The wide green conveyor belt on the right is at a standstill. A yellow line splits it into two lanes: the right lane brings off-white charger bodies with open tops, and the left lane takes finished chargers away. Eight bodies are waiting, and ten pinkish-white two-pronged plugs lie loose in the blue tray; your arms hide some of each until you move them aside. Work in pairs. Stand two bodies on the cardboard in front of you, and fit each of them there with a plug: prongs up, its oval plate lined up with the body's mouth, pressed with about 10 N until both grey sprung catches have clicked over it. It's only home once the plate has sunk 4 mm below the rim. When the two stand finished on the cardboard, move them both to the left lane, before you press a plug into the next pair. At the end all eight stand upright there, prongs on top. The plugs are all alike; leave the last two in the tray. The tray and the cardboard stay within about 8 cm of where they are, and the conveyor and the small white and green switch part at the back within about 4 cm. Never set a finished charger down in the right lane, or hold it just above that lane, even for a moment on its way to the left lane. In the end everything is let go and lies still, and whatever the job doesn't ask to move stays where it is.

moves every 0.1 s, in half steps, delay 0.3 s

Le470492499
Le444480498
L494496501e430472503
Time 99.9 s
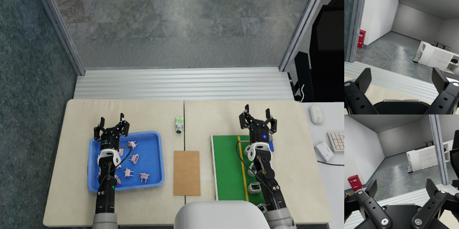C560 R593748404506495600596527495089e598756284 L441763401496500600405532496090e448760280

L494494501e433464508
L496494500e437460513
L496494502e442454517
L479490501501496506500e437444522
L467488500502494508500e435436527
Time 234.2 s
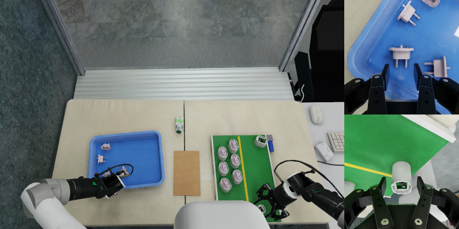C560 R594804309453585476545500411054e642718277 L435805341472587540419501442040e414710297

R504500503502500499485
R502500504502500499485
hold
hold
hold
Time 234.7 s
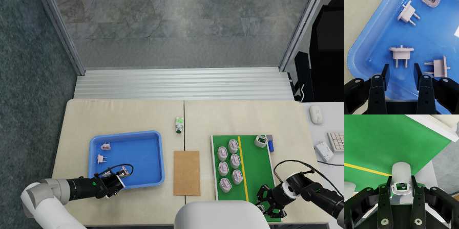C560 R594804309452585476545500411037e642717278 L435805341472587540419501442040e414710297

hold
hold
R498472501
R494444501
R467412514503506507490
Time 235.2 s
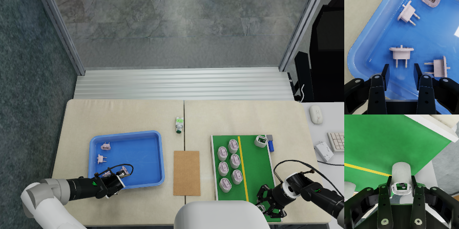C560 R594804309453585476545500411037e642717278 L435805341472587540419501442040e414710297

R440396522506510513490
R407418534511516517490
R387448541511520519490
R379470552510520520490
R378478565510522520490e466522554
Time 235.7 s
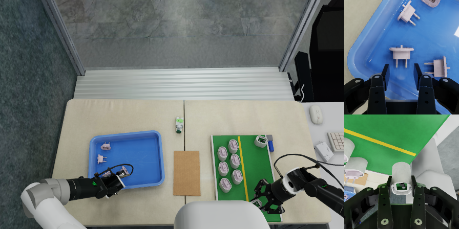C560 R587789310448583479541503409037e644710277 L435805341472587540419501442040e414710297

R386484582505522520490e454526566
R399490593502520517490
R402504601498528510490
R403512598495536504490
R403524589493544499490
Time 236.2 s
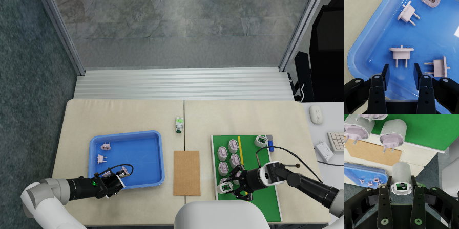C560 R558781326433574499519515403037e638714287 L435805341472587540419501442040e414710297

R407532583488550493490
R410542572482554491490
R414548566481556489490
R421564556481552489490
R422574551483548493490e372558515
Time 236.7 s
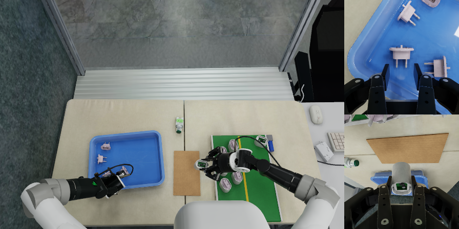C560 R534788353439576522476509403037e617726302 L435805341472587540419501442040e414710297

R446572531488532494490e398550500
R462566509493518499490
R483544506496508502490
R489524501
R496510500500500500514
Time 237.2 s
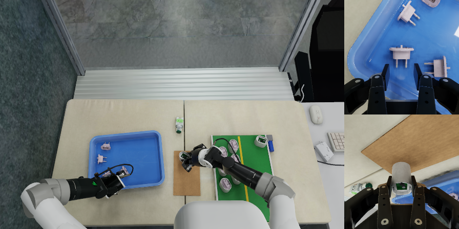C560 R520805366458585533440501420037e592738308 L435805341472587540419501442040e414710297

R496504500500500500514
R497502499500500500511
hold
hold
hold
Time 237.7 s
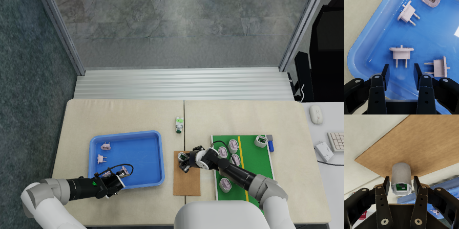C560 R518810367459585533438500422049e587740307 L435805341472587540419501442040e414710297

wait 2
R505472496
R514446493
R546416504502504499500
R570398513504508498500
R601418538506512495500
R617446554507516492500e563476487
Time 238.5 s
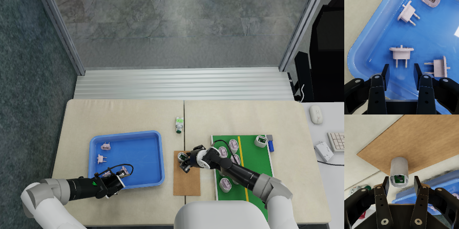C560 R520802365458585532438500421049e592738307 L435805341472587540419501442040e414710297

R625470562504522494524e551488482
R624484560499526498524
R630494557495530503515
R630494557494532505500
R634498548494532505500
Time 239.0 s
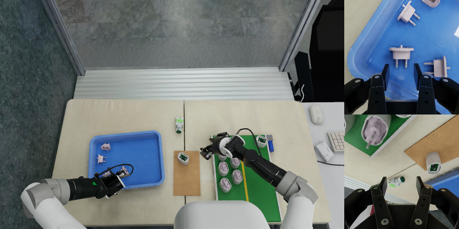C560 R542787374466585540430505429057e607732306 L435805341472587540419501442040e414710297

R635498539496530506500e524502482
R640500519500524504500e533508471
R640510499499520503500
R639518488502514499500
R632520483504510498500
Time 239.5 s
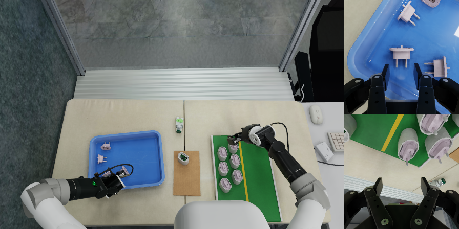C560 R578786387474585545413499451073e616729302 L435805341472587540419501442040e414710297

R595536485501508497500
R559548494e491520495
R521532499e485518501
R503512496
hold
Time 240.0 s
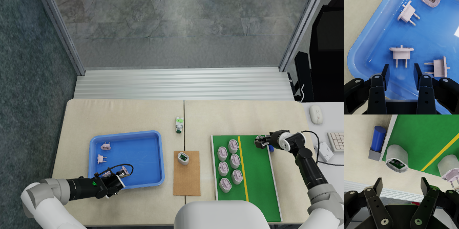C560 R607792385479585549409501459073e624728296 L435805341472587540419501442040e414710297

hold
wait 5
R498514505 L492524511
R498530510 L484548521
R492540511 L487548515
R490540511 L494538510
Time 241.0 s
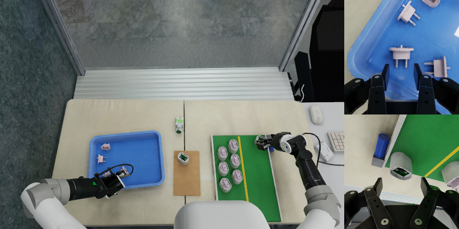C560 R609795385479585548409500459073e622730296 L435805341472587540419501442040e414710297

R490528507 L498520505499500503476
R493516503 L502508499499500503476
R496506502500500500460 L504502498500500500484
R498502501500500500460 L502502499500500500486
R498500501500500500460 L502502499500500500486e505494506
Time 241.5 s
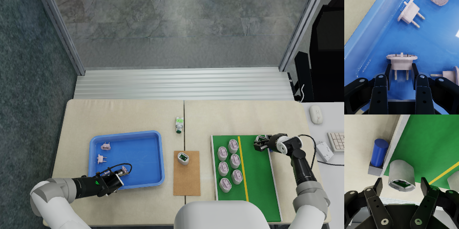C560 R608803387479585549408500460073e615732300 L432814345471587540419500441032e417715299

R498502501500500500473 L502502499500500500486e505494506
R498502501500500500473
R497502499500498500473
R499500498
hold
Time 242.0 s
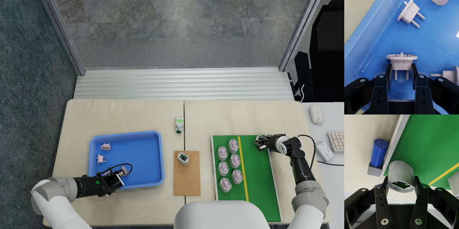C560 R608804388479585549408500460049e615732301 L432814345470586541419500441031e418714300

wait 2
R499474498
R496448497
R486410494505500502490
R472390484510498502490
R446398466518492505490
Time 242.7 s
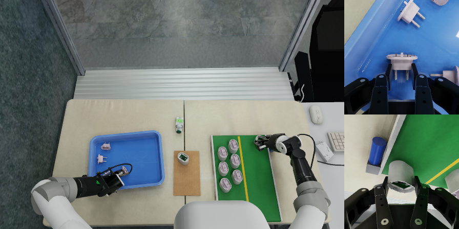C560 R607801387478585548409500459049e617732299 L432814345470586541419500441031e418714300

R424416452522490505490
R402444436524486504490e527528436
R391460431527484505490e513538440
R385480418521480499490
R388482414517478489490
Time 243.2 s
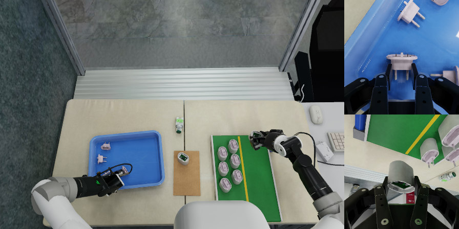C560 R595778382474578557411502455049e630729288 L432814345470586541419500441031e418714300

R390498411506478480490
R388510412499478474490
R381530429489496487490
R376546446480514501490
R373564457477528511490
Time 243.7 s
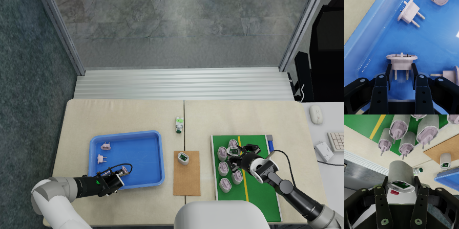C560 R567772362469570564421518442049e630736279 L432814345470586541419500441031e418714300

R379572470477536516490
R395594471477534516490
R410604475479530512490
R442598481486520507490e404556444
R465584488494510505490e427546437
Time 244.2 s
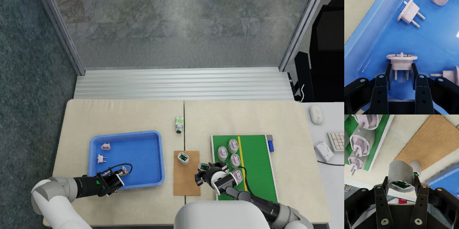C560 R539786349479581555413510452049e606752286 L432814345470586541419500441031e418714300

R487560486494506505490
R497532493
R499512503500502500514
R500506500500502500514e481510480
R500502500500500500513e484508481
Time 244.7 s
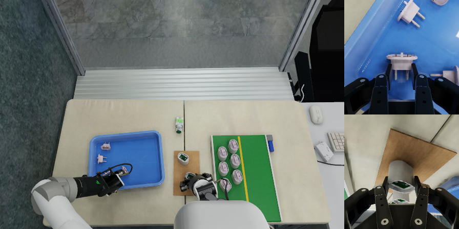C560 R526808345482585550406500466049e586763276 L432814345470586541419500441031e418714300

R498504496
R500500500
hold
hold
hold
